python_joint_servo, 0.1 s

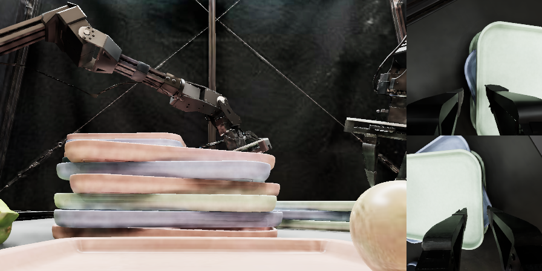R joints -25 -27 61 -31 44 124, 163 -295 77, 41 9 -91, -56 -76 -33, 24. L joints 30 46 -36 -7 59 -25, 297 -91 61, 9 -38 -92, -54 -80 28, 24. Camera -310 15 36, 97 1 26, 0 -100 1
right.servo_j([-0.437, -0.465, 1.067, -0.542, 0.761, 2.162])
right.gripper.move(0.024)
left.servo_j([0.520, 0.801, -0.620, -0.115, 1.030, -0.432])
left.gripper.move(0.024)

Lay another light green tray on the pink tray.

right.servo_j([-0.434, -0.462, 1.075, -0.541, 0.756, 2.161])
left.servo_j([0.522, 0.785, -0.621, -0.110, 1.028, -0.438])
